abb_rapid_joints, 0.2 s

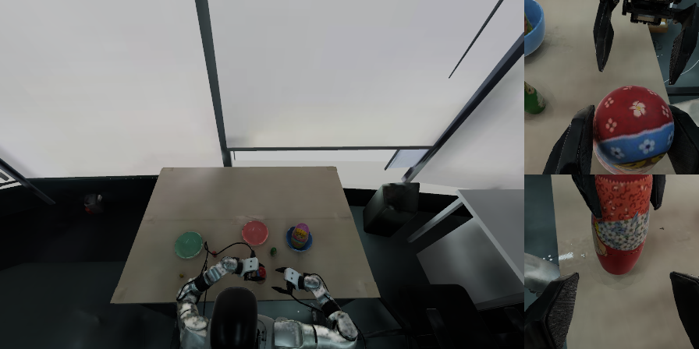R joints -1 -75 22 -13 48 -11 50, 208 -127 86, 24 88 -41, 96 -27 -1, 67. L joints -49 33 -36 -23 -32 54 -42, 226 -69 114, -2 -87 -50, -100 1 1, 44. Camera -46 -45 1077, 65 -2 -76, -1 -100 2
T_ROB_R: MoveAbsJ [-0.8,-75.3,22.2,-12.9,47.8,-10.7,49.8], vmax, fine, tool0;
T_ROB_R: g_MoveTo 67.3;
T_ROB_L: MoveAbsJ [-49.0,33.5,-36.3,-22.8,-31.9,53.7,-42.4], vmax, fine, tool0;
T_ROB_L: g_MoveTo 44.1;

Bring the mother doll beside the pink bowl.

T_ROB_R: MoveAbsJ [1.0,-76.6,18.9,-10.1,52.2,-11.0,49.2], vmax, fine, tool0;
T_ROB_R: g_MoveTo 67.7;
T_ROB_L: MoveAbsJ [-47.0,33.6,-38.3,-20.9,-29.9,49.4,-42.5], vmax, fine, tool0;
T_ROB_L: g_MoveTo 33.9;
